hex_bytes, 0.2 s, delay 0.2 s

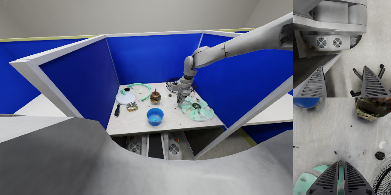R 256 508 504, -1 100 4, -13 -4 99, 18. L -246 634 77, 1 99 16, -6 16 -99, 119. Base. Head 4 42. Camera 556, -2 66 75, 100 3 0

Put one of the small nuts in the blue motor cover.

8507EF8248228217E8D7F80080080080080080002D800800800800800
